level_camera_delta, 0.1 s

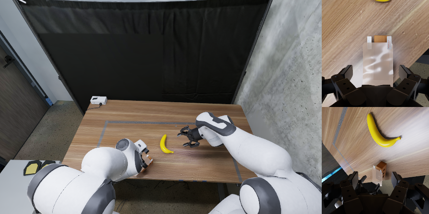R 149 874 516, -67 73 9, 55 58 -60, 62. L -114 1005 434, 19 97 17, 69 0 -73, 85. Camera 1103, 1 74 67, 100 -2 0

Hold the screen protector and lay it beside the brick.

R500500500500500500501 L500500500
